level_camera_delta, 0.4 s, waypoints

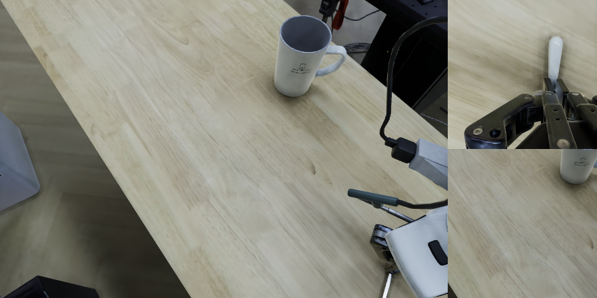R 250 519 75, 0 100 1, 89 0 -46, 9. Camera 535, 0 89 45, 100 0 0

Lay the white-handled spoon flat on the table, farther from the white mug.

R500500499500501500523
